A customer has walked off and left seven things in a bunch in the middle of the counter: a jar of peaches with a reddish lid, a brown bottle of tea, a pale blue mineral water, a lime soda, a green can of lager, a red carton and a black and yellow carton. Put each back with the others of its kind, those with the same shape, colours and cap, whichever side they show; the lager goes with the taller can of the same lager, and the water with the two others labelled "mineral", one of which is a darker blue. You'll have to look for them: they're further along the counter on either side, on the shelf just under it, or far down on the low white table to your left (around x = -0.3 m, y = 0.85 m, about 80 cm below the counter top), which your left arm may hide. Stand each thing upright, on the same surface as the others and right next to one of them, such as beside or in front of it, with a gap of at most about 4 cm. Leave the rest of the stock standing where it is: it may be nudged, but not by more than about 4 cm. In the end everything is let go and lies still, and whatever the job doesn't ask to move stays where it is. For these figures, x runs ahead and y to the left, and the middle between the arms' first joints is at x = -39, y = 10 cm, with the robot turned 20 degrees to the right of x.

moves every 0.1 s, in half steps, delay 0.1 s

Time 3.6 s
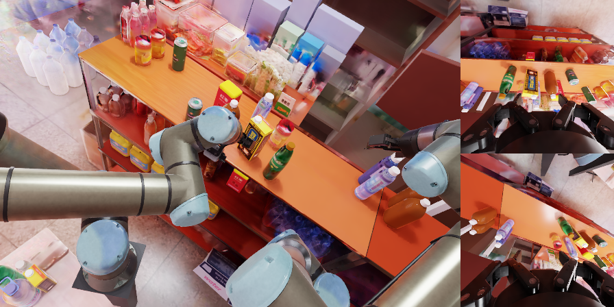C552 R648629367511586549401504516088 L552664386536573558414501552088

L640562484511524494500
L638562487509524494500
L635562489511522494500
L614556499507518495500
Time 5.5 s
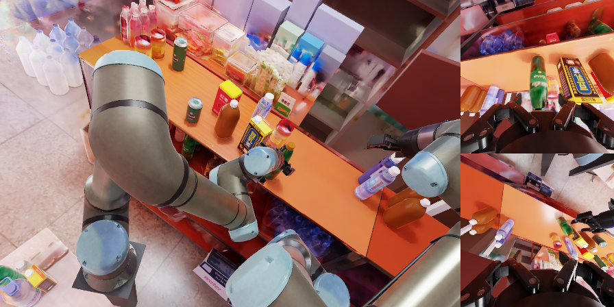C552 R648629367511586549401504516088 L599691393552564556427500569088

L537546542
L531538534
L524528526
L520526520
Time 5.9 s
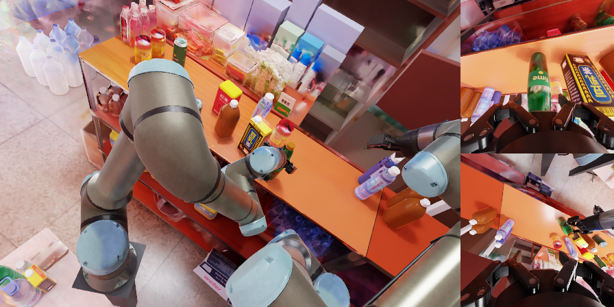C552 R648629367511586549401504516088 L605699400552564556427500569088

L515520515500500500460
L513516514500500500460
L505506507500500500460
L503500504500500500460
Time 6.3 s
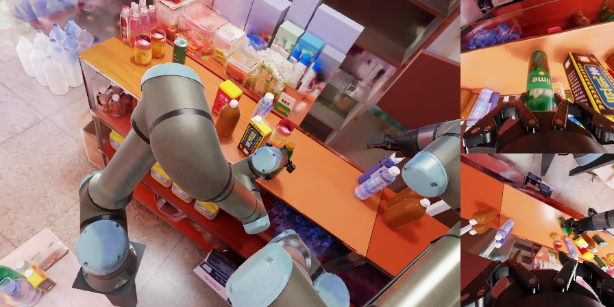C552 R648629367511586549401504516088 L608702402553564556427500569060

L500500500500500500460
L500500500500500500460
L500500500500500500460
hold
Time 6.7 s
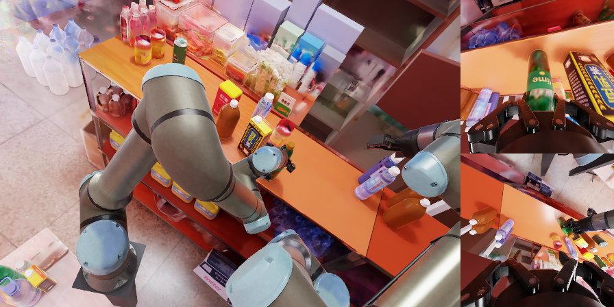C552 R648629367511586549401504516088 L608702402552564556427500569060

L500486500
L500470500
L493452497
L489442494
L461448479500496498490
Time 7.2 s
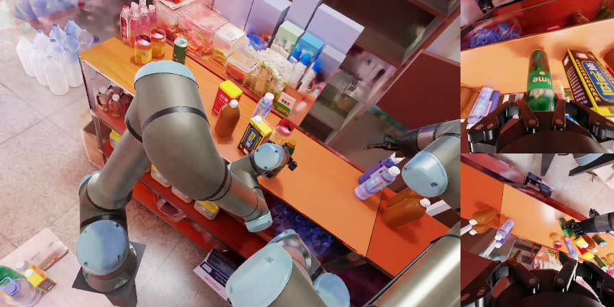C552 R648629367511586549401504516088 L607695402552565556427500569059

L438456468500492498490
L400478451500486500490
L380492442500480500490
L370522442500474500490
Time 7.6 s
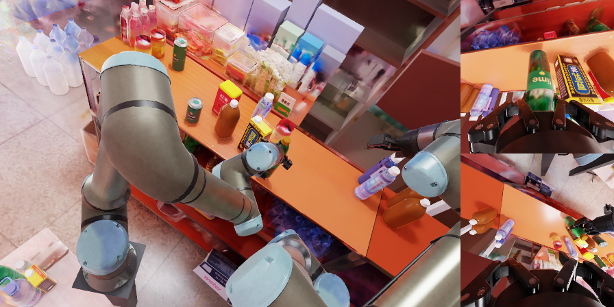C552 R648629367511586549401504516088 L591691394548565559422500563059

L376536450500468498490
L392568469500462500490
L400584481500458500490
L415612505500460500490
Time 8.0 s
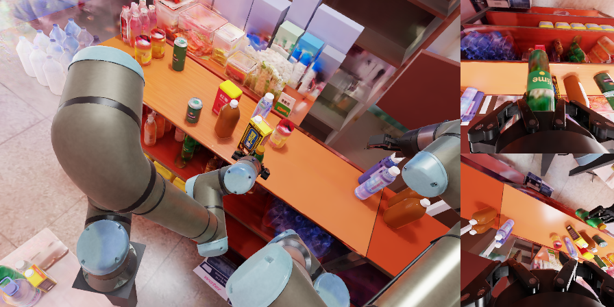C552 R648629367511586549401504516088 L571701387534565568410500544059

L420626518502462500490
L431636534502470500490
L433636540500474500490
L432634548500484500490
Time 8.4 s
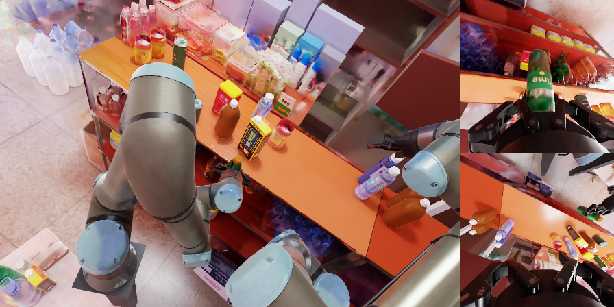C552 R648629367511586549401504516088 L557724392519564574403500525059

L430634549500488500490
L425630552500498500490
L421626553
L416620560500510500490
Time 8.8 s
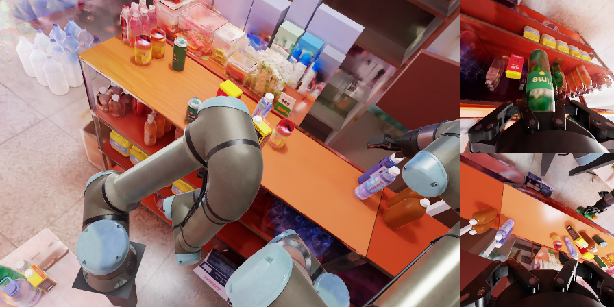C552 R648629367511586549401504516088 L544748401517564575402500521059

L417616564500514502490
L420608577500522502490
L423604585500524500490
L430594600500526500490
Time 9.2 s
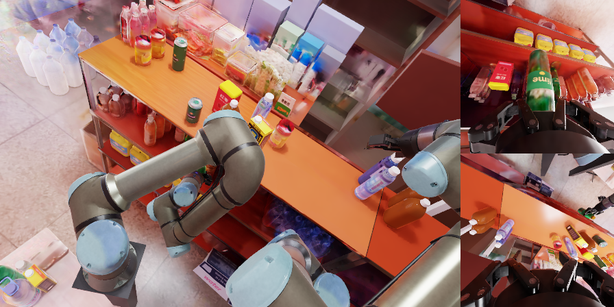C552 R648629367511586549401504516088 L530768415525565572405500532059

L436590607500526500490
L452574606500524500490
L464566595500520500490
L482550575500514500490
